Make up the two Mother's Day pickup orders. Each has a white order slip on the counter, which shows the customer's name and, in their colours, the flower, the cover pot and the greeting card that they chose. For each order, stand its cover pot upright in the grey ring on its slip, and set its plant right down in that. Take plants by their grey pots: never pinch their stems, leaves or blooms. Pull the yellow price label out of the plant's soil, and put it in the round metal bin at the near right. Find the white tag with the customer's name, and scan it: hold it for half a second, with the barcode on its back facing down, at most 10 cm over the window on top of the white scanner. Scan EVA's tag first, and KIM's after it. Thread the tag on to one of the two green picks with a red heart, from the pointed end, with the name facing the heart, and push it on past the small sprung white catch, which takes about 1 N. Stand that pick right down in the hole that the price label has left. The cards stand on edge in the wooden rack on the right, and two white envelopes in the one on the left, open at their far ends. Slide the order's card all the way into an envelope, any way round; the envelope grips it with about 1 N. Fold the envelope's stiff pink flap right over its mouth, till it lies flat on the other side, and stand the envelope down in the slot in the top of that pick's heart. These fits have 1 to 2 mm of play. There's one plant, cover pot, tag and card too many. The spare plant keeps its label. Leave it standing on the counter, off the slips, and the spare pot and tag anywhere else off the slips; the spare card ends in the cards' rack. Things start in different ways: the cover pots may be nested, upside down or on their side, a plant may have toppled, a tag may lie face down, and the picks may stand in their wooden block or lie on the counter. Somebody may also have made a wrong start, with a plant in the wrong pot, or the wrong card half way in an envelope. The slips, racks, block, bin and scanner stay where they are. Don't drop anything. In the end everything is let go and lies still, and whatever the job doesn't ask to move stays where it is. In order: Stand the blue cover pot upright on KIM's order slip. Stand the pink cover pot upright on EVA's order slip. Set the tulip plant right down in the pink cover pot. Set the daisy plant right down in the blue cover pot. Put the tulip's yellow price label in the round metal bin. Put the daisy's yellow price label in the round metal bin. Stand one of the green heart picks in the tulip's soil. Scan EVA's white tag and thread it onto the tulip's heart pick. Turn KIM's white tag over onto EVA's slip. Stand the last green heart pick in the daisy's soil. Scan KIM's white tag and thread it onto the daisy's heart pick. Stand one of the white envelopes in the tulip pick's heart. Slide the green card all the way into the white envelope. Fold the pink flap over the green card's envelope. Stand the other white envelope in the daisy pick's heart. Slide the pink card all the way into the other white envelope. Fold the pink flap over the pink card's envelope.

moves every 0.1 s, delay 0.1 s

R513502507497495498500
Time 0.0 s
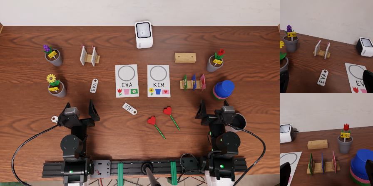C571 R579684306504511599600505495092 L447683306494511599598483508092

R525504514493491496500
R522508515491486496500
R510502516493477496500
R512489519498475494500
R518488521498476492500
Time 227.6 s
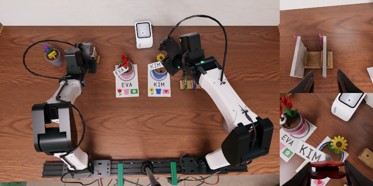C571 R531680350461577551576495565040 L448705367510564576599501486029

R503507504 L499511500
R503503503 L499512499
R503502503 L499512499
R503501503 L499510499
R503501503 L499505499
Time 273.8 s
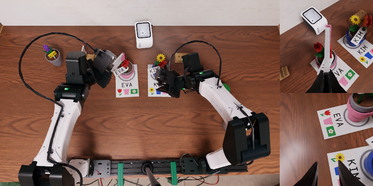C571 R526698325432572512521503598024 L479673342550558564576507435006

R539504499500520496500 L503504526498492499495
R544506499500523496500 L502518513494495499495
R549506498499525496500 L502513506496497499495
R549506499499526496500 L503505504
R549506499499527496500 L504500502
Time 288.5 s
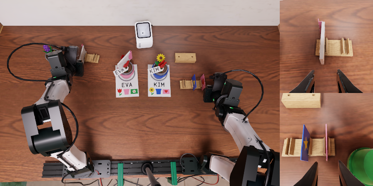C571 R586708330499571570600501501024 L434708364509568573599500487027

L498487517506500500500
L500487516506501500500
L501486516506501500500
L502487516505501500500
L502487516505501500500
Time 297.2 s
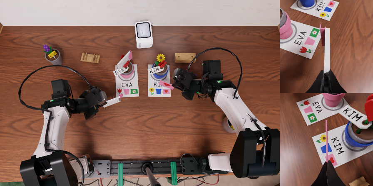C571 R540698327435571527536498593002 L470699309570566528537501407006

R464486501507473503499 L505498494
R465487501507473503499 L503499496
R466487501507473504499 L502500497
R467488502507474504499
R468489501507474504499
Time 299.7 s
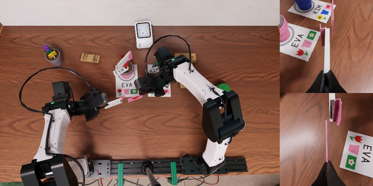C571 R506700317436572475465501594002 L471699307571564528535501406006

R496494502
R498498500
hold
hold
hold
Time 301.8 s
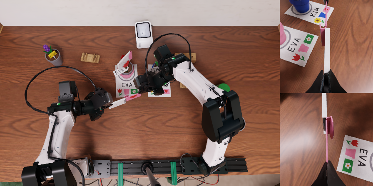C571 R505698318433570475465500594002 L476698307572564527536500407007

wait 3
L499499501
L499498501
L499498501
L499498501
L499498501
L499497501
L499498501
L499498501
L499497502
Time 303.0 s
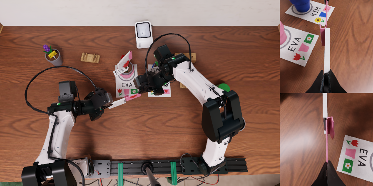C571 R505698318433570475465500594002 L476699307571565527536500407007

L499497502
L499497502
L500498502
hold
hold
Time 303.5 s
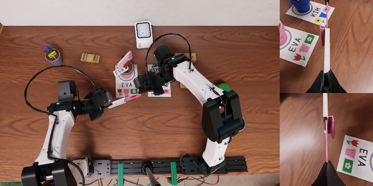C571 R505698318433570475465500594002 L476698307571565527535500406007

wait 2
R497500499
R494500498
R493500498
R491500497
R489500497
R490500497
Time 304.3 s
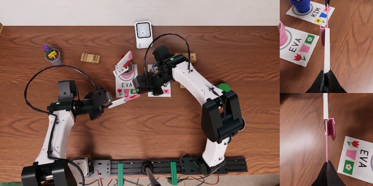C571 R503698318433570474465501594002 L476698307571565527535500406007

R490500496
R489500496
R490500496
R490500496
R490500496
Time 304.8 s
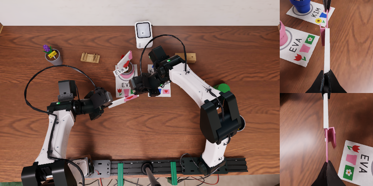C571 R500698317433570474465501594002 L476698307571565527535500406007

R490500496
R490500496
R490500496
R491500496
R491500496
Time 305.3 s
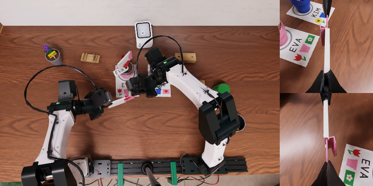C571 R497698316434570474465501594002 L476698308571565527535500406007

R490500496
R490499495
R489499494
R489499494
R489499494
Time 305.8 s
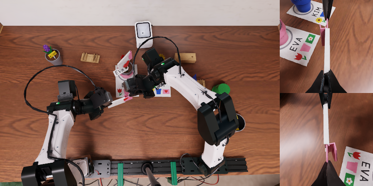C571 R495698315434571475465500594002 L475698308571565527536500407007

R491499495
R494499496
R495499496
R496499496
R496499496
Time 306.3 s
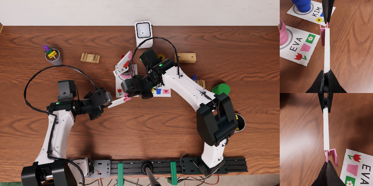C571 R493698314434571475465501594001 L475698308571565528536500407007

R497499497
R499499497
R500499498
R500498498
R500498498
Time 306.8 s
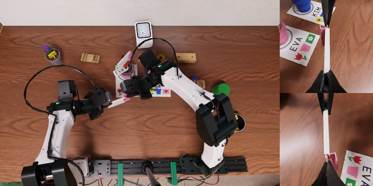C571 R492699314434571475465501594002 L475698308571565527536500407007

R500498498
R500498499
R500498499
R500498499
R500498499
R500498499
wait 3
R501498501500500500514
R503497503500501501509
R511496505498501503505
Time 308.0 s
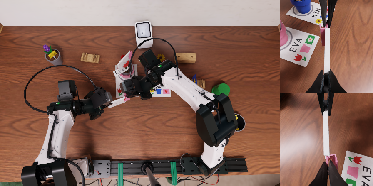C571 R492698314434570475465501594008 L476698308572564527536500407007

R519494508498500505500 L499502499
R523492509498500507500 L498503500
R525491513500500508500 L498503500
R517493510501499506500 L498503500
R509494507502499505500 L498503500
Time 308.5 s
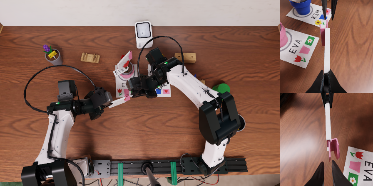C571 R498698315431567472465503594010 L476697308573563527535500406007

R499502511505496498500 L501507492498492502494
R494509516507493491500 L505512485496485501494
R493514524511491487500 L505503486496479501494
R492522524512490484500 L502494494497474500494
R496526522512490482500 L498494501497479499494
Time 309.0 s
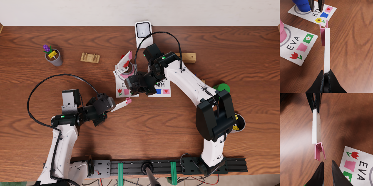C571 R496697317437572471459501591010 L478699303568563537545504411007

R498525524513490481500 L495499502494485499494
R500519526514491482500 L495505503494491500494
R501514528515491483500 L496504502496494500494
R503515522511494488500 L497503502498496501494
R503519515506497493500 L498502502
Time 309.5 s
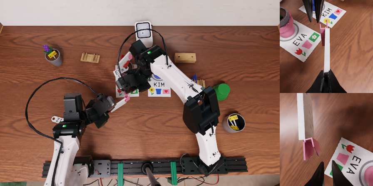C571 R493700322456586474448499585010 L478698303563564544557500418007

R504522509501499496500 L498501502
R503523505
R502525504498499498500
R503526501497499498500
R502525501496499499500
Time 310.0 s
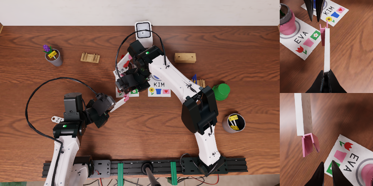C571 R493702323458588476447497585010 L477698304561565545559500419007

R502523500496499499500
R501520502497499499500
R501518502
R501517503
R501517503
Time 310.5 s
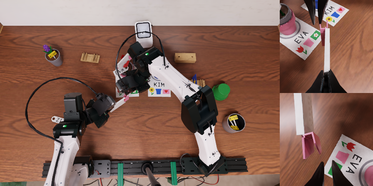C571 R494704322458588475447499584010 L477698304561565545559500419007

R501517503
R501514503
R501507503
R501501503
R501499503
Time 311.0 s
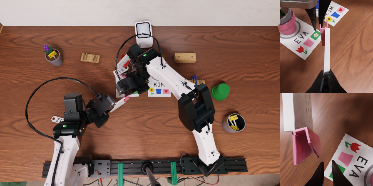C571 R494709322460587472445501584010 L477698304561565545559500419007

R501499502
R500499502
hold
R500499501500501501533
R500499501500501501533
R500499500500500500515
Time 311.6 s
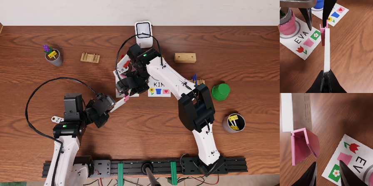C571 R493709322459587473445500584035 L477698304561565545559500419007

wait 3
R499498498499500501500
R497496497498500503500
R495495496497500504500
R494494495496500505500
R494494494496500505500
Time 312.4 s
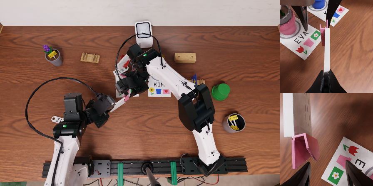C571 R492708322457586471445500584043 L477698304561565545559500419007

R494494495496500505500
R494493495496500505500
R493492494496500506500
R492492495496500506500
R492492494495500506500
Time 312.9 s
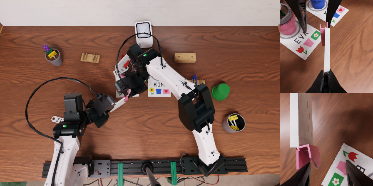C571 R490707320453582468445500583043 L477698304561565545559500419007

R492491494495500507500
R492491495496500507500
R492491494495500507500
R493491493495500506500
R493491494495500506500
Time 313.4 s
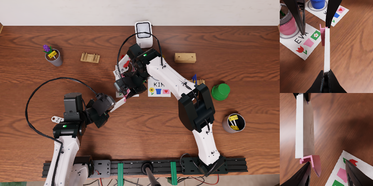C571 R488704319448578465445501583043 L477698304561565545559500419007

R493491494495500506500
R492490494495500507500
R492490495496500507500
R492490494495500507500
R493490494495500506500
